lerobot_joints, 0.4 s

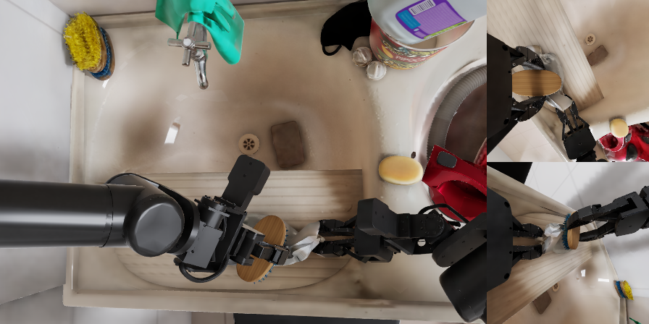R joints 4 -38 31 -122 -13 38 53, 234 7 -17, -10 84 -53, 94 -9 -32, 13. L joints -122 35 -149 -132 151 16 26, 227 94 39, -13 -26 -96, -38 -88 29, 67. Camera 299 -1 850, 10 17 -98, 2 -99 -16
{"right_j1.pos": 4.1, "right_j2.pos": -37.9, "right_j3.pos": 30.8, "right_j4.pos": -121.9, "right_j5.pos": -12.6, "right_j6.pos": 37.7, "right_j7.pos": 53.4, "right_grip.pos": 12, "left_j1.pos": -121.7, "left_j2.pos": 34.8, "left_j3.pos": -149.2, "left_j4.pos": -132.2, "left_j5.pos": 151.3, "left_j6.pos": 16.3, "left_j7.pos": 25.6, "left_grip.pos": 64}

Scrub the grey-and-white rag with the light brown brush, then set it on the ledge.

{"right_j1.pos": 4.1, "right_j2.pos": -37.9, "right_j3.pos": 30.8, "right_j4.pos": -121.9, "right_j5.pos": -12.6, "right_j6.pos": 37.7, "right_j7.pos": 53.4, "right_grip.pos": 4, "left_j1.pos": -121.5, "left_j2.pos": 34.7, "left_j3.pos": -149.3, "left_j4.pos": -132.0, "left_j5.pos": 151.2, "left_j6.pos": 16.0, "left_j7.pos": 25.7, "left_grip.pos": 25}
